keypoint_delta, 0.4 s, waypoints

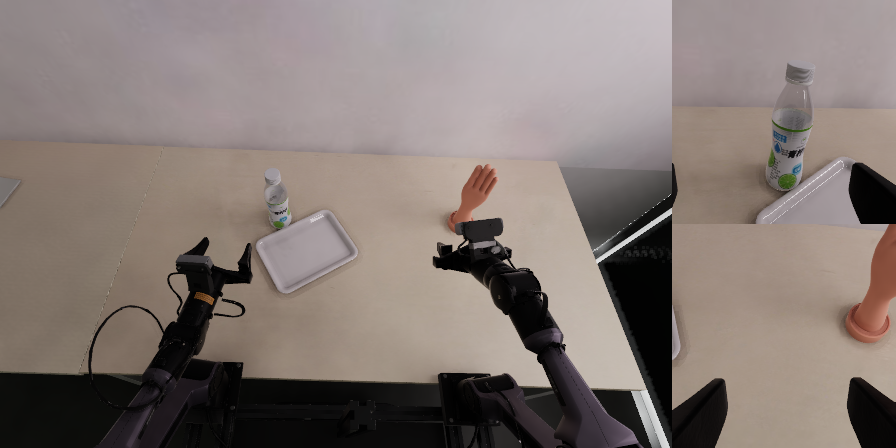R 293 708 385, -12 67 74, 99 0 15, 70. L -230 728 386, 17 15 97, 98 -6 -17, 100. Camera 951, 2 85 53, 100 -3 0

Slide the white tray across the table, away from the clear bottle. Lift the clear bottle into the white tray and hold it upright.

R417525612506539440464539459 L520514565504518490515514499
